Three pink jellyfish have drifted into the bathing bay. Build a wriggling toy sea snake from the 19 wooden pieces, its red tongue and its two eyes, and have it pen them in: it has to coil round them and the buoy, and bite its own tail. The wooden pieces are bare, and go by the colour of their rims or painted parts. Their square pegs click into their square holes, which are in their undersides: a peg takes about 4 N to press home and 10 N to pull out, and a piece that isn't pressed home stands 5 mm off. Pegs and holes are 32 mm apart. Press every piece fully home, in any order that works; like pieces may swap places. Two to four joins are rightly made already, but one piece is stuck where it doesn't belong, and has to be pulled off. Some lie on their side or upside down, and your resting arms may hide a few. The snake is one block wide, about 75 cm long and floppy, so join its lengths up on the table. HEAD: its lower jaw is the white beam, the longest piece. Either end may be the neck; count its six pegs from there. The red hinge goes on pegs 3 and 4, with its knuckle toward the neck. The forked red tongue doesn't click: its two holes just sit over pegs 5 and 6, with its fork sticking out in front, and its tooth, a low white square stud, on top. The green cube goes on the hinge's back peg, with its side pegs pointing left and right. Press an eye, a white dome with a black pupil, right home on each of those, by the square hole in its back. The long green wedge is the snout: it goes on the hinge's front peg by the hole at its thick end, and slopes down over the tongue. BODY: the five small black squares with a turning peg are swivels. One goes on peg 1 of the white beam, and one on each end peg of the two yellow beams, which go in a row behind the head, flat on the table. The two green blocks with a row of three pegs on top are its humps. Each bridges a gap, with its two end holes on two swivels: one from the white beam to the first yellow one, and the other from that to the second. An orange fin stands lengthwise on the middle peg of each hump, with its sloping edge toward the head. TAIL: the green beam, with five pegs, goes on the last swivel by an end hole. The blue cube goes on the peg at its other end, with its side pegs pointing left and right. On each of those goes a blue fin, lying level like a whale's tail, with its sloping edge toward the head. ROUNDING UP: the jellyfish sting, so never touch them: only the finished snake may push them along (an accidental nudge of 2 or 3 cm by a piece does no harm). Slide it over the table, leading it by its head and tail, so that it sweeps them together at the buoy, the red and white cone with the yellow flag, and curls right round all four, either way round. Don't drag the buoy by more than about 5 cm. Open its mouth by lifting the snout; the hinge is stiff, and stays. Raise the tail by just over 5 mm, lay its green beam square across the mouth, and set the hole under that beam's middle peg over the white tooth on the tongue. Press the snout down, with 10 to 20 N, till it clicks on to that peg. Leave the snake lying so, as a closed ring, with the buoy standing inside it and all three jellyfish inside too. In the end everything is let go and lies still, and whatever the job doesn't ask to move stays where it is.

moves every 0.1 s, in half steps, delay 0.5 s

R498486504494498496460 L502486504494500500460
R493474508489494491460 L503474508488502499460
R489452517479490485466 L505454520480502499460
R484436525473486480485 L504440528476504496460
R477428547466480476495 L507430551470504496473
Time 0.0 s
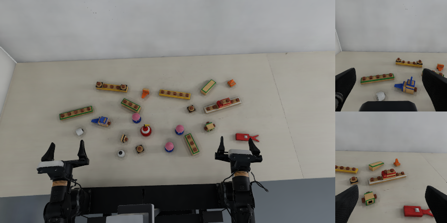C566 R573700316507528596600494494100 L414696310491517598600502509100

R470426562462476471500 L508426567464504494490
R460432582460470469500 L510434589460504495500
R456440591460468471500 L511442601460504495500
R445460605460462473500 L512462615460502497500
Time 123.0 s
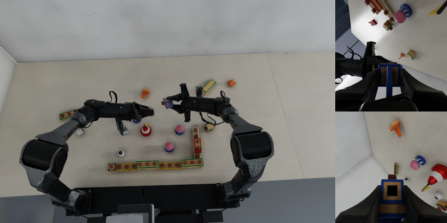C566 R508707357415544529516573434031 L491703345588542520455563564031

L498504502
hold
hold
hold
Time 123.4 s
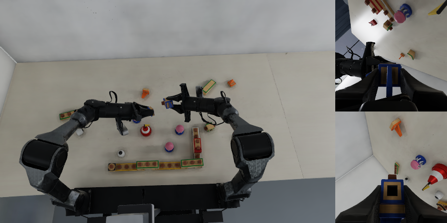C566 R508707357415544529516574434031 L491703345588542521455563564031

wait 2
R496500496508494499490 L496500502508502505490
R492502493514488497490 L492500501518506507490
R487502489526478494490 L488498499531512510490
R481502485535472492490 L486498495541518513490
R475502478545462489490 L487496491555524518490
R472506474551456487490 L485492489563530522490
R470508474555454488490 L485492489569532523490
R470506474557454490490 L483492489569534525490
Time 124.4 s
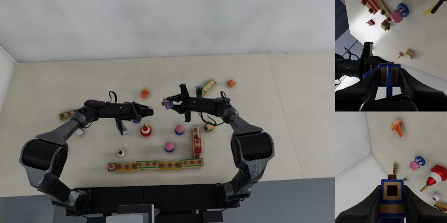C566 R508707357415544529519577439031 L490704345588543522454559566031

R470502476559454492490 L483494489571534525490
R472502476559452494490 L483494489571534525490
R472502476561452494490 L483494491569536525490
R472502474560452496490 L483494491568536527490
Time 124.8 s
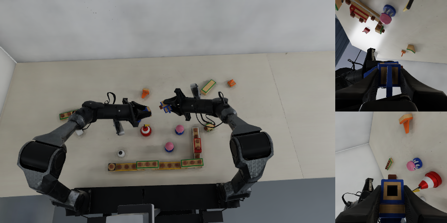C566 R505707354413544523535587465031 L488705345587544523460534585031

R472502474560454496490 L483494491568536527490
R474502474560454498490 L483494489568536527490
R474502474560454500490 L483494489568536527490
R474502472560452502490 L483494491568538527490
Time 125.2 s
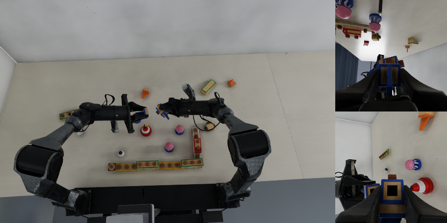C566 R500708350411543515544590504031 L485705343586546524475497597031

R474502472558454502490 L483494491568538529490
R476502472558454504490 L481494491568538529490
R480502475552460505490 L481494491566538528490
R482502477546464505490 L483496491564538528490
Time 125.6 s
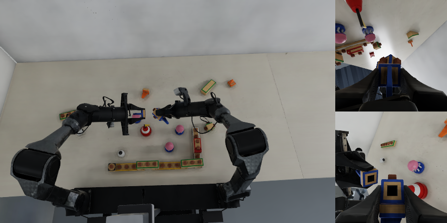C566 R497709346410543507541580544031 L483705342584548525496460592031

R483502481536470504490 L489496489558536526490
R485500485530474506490 L495496490553532524490
R489500489524480506490 L501498490543528519490
R489500489520482505490 L507498490537524516490
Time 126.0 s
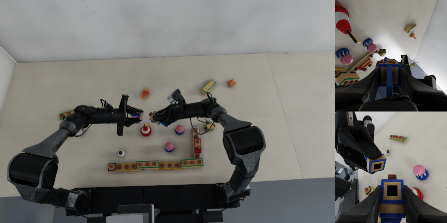C566 R493709341409542498526560576031 L480705341582551525520432571031

R490498493512488505490 L521502487525516512490
R492498495504492502490 L533504486518512507490
R494498498 L527500490510506505490
R494498498 L516494495508504503490
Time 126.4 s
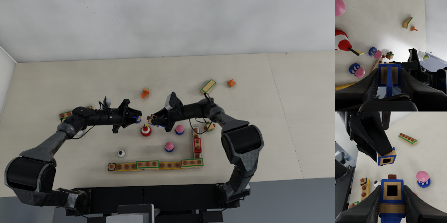C566 R491709338409542493513543590031 L478706340581553526539419544031

R496498498 L508494499
R496498500 L506492498
R496500500 L506492498
L504492498
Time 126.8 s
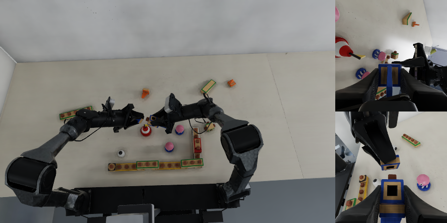C566 R491709337410542491508536593031 L480708338580555526547417531031

L504492498
L502492500
L502494500
L500496500
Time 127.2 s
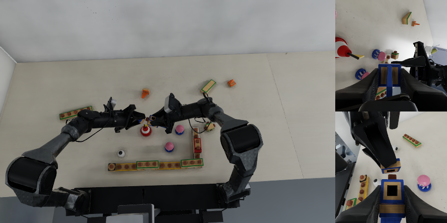C566 R490709337409541490506536593031 L481708338579555526548417530031

hold
hold
hold
hold
